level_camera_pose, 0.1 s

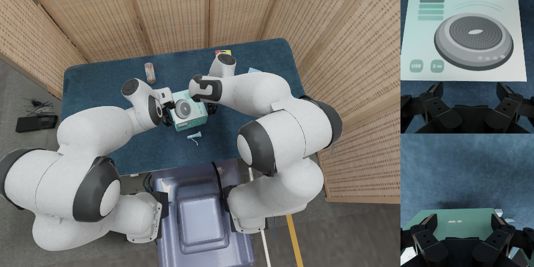R 21 956 444, -22 97 -13, 33 -5 -94, 85. L -154 935 390, 27 96 9, 32 0 -95, 85. Camera 1074, 0 95 30, 100 1 0
R505739361478597487533495406085 L461734347527596509532500405085

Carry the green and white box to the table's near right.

R511737361474596490529498404085 L480734352528596509527501404085
